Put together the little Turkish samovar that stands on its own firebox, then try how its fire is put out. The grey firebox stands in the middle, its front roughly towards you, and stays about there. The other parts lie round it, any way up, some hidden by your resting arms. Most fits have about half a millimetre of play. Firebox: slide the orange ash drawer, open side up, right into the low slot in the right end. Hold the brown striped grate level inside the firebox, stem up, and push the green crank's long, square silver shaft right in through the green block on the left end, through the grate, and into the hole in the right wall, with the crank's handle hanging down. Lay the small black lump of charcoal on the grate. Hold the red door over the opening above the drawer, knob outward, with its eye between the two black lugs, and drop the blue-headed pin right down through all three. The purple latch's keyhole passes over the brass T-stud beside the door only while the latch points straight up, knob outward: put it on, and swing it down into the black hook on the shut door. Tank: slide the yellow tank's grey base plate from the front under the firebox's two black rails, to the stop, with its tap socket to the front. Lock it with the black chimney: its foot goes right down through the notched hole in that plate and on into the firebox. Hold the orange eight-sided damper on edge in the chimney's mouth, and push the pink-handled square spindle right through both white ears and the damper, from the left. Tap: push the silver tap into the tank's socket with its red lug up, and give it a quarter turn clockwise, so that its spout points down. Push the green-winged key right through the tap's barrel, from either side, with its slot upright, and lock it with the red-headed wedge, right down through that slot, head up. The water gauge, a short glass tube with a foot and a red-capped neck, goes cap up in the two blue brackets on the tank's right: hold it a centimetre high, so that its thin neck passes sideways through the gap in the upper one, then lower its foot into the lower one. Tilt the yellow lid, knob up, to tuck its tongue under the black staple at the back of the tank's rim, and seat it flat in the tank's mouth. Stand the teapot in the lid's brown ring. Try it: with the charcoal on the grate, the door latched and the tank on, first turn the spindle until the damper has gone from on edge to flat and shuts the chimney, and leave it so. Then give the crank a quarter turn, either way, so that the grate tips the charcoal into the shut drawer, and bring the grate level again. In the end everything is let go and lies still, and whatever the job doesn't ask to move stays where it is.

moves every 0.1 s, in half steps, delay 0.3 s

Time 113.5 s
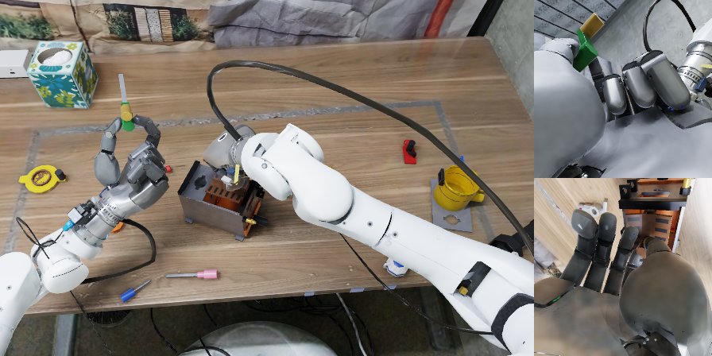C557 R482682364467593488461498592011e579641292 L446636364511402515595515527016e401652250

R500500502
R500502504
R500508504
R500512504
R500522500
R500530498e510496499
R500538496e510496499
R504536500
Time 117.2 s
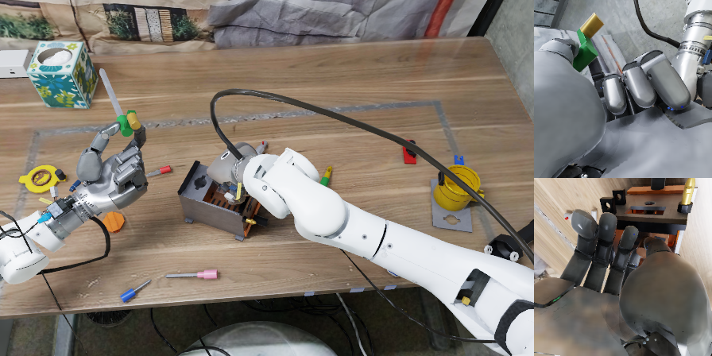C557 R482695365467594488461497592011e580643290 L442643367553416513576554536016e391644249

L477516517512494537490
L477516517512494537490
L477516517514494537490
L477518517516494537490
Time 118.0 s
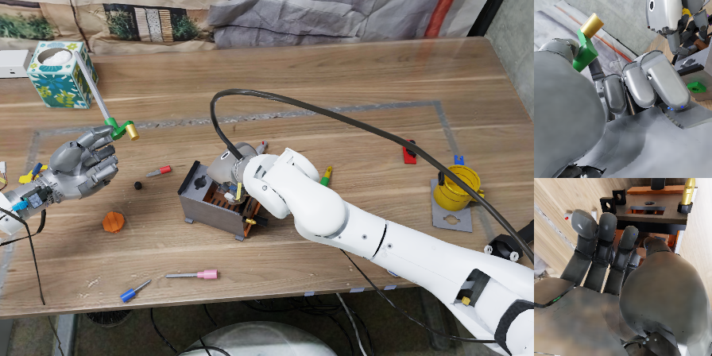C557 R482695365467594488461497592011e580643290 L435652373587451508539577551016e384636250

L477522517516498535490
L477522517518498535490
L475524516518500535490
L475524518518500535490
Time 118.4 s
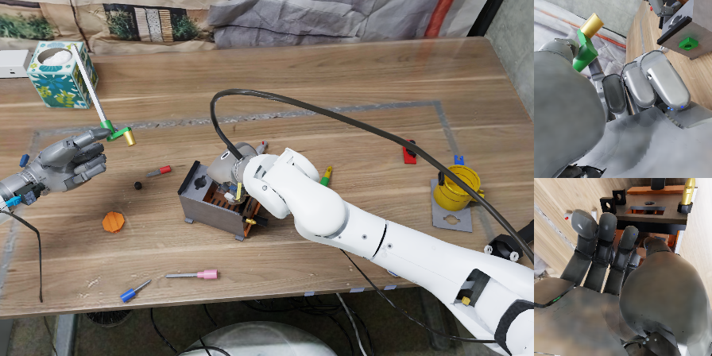C557 R482695365467594488461497592011e580643290 L430658376597477506515578561016e382633251

L475524518518500535490
L475524518518502533490
L475526518518502533490
L475526518520502533490
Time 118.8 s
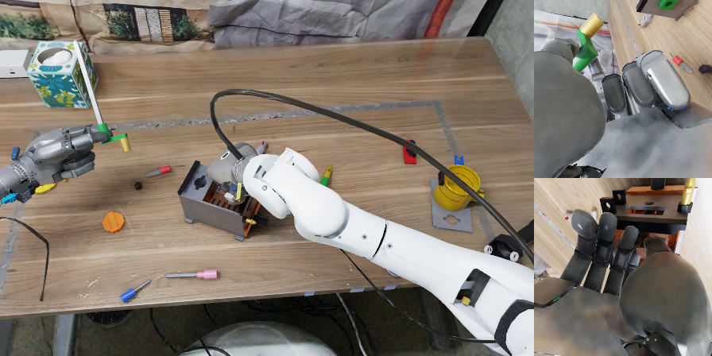C557 R482695365467594488461497592011e580643290 L426663379600502504496571571016e381631253

L475528518520504533490
L473528518520504533490
L477526519518506533490
L479526519518506533490
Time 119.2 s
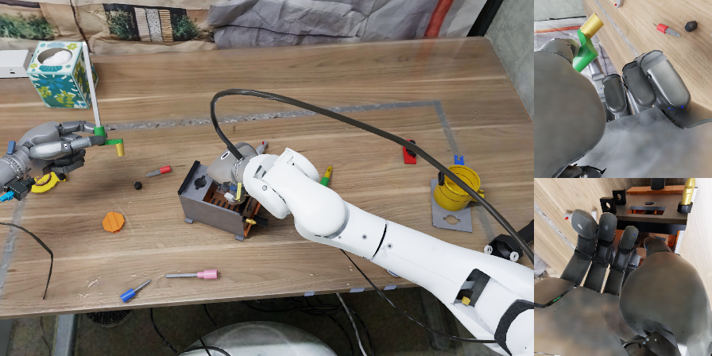C557 R482695365467594488461497592011e580643290 L421669382596526503482557580016e381630255

L479526519520508531490
L479526519520508531490
L479528517518510531490
L479526517518510531490
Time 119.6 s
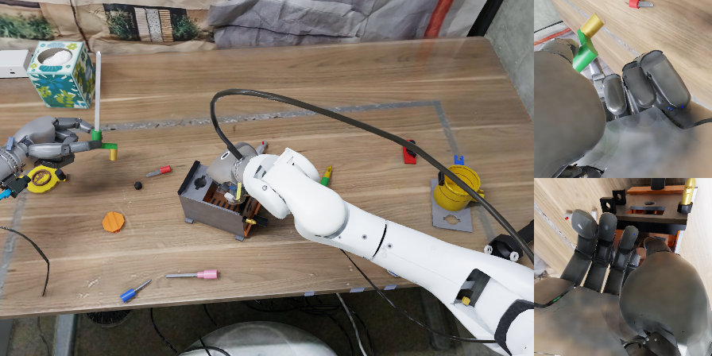C557 R482695365467594488461497592011e580643290 L417675385587549503474540588016e382630259

L479526517518510531490
L481524517518512531490
L481524517516514531490
L481522519516514531490
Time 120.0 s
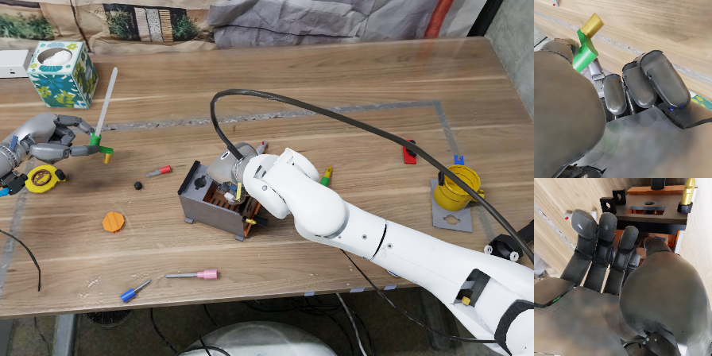C557 R482695365467594488461497592011e580643290 L413682388574567504474522594016e384631264

L483522517516514531490
L485522515516516531490
L487522513514516531490
L487520515512516531490
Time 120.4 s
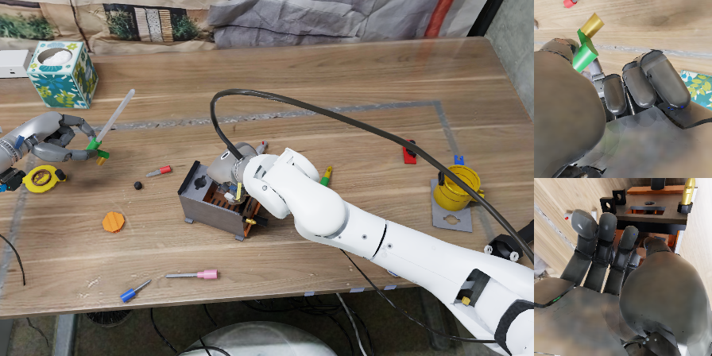C557 R482695365467594488461497592011e580643290 L410688390556582506482506598016e386630271

L489518513510518531490
L491516513510520531490
L493516512510520531490
L495514510508520531490
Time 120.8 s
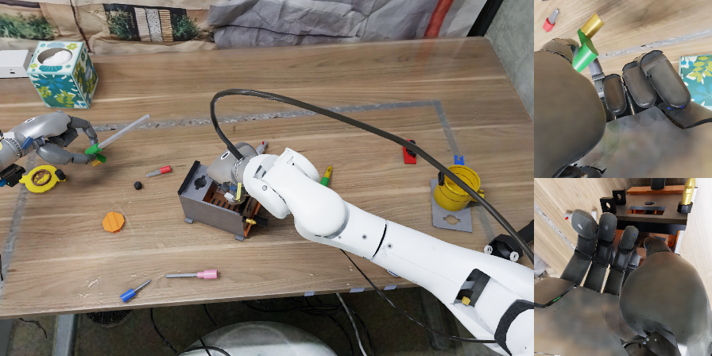C557 R482695365467594488461497592011e580643290 L408693392537593507495495600016e388628278

L499514508506520530490
L501512508506522530490
L506512506504522532490
L510510505502522532490
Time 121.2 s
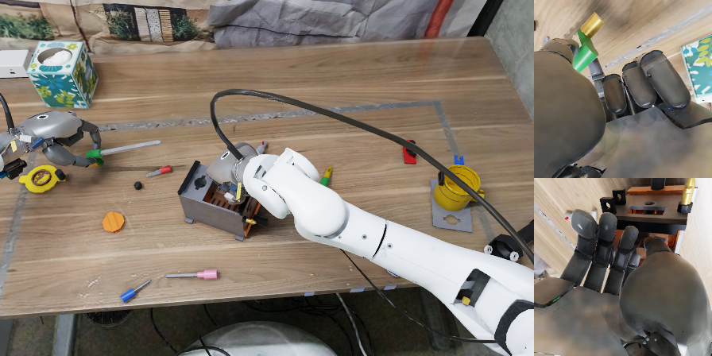C557 R482695365467594488461497592011e580643290 L407698393515599508511491599016e389625284

L512508503500522532490
L510506501498522530490
L514500499499514518490
L520496499500506506490
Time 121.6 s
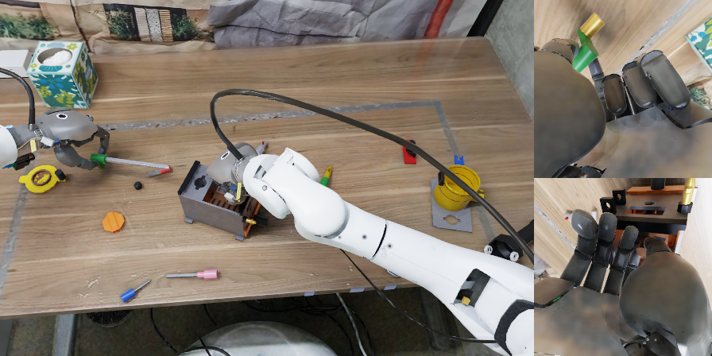C557 R482695365467594488461497592011e580643290 L408702393493599508529495596016e390622286

L516498497
L510502493
L508500493500500502490
L510500493
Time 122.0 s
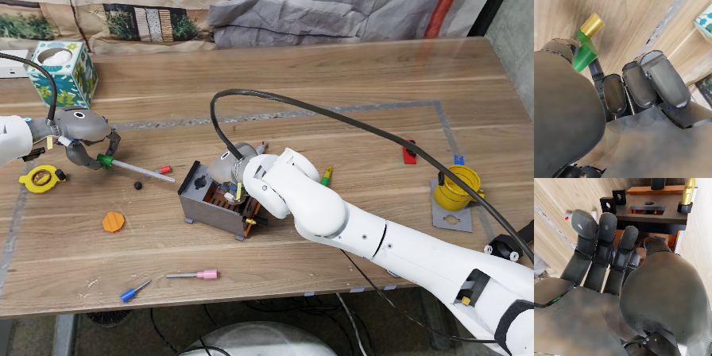C557 R482695365467594488461497592011e580643290 L412702393485599508536498593016e389621287

L510498497
hold
hold
L494498500
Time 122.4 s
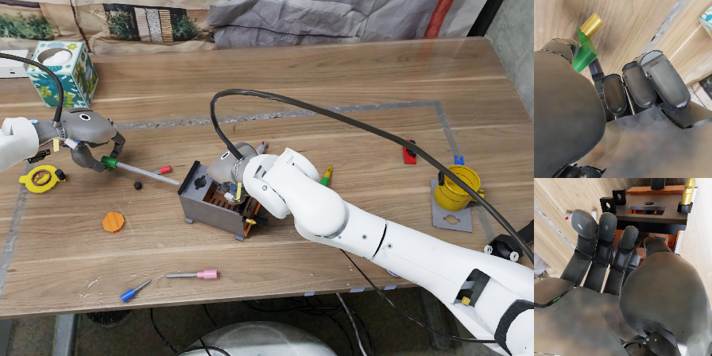C557 R482695365467594488461497592011e580643290 L414703391484598507536499593016e389622285

L494500500
hold
hold
hold
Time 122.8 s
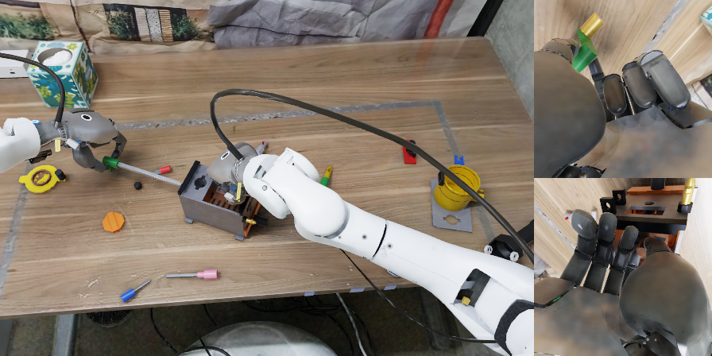C557 R482695365467594488461497592011e580643290 L414702391484598508536499593016e388622285

L500500498
L504500496498500502490
L506498496
L510496497498502502490
L508498497
L510500497
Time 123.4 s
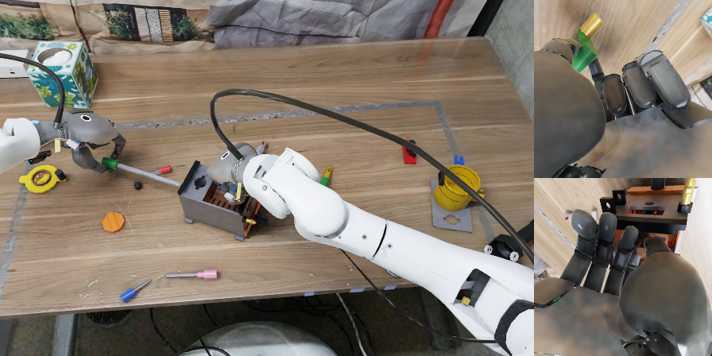C557 R482695365467594488461497592011e580643290 L415702391484598507536500593016e388622285

L512500497
L510500495
L512498495
L514498495
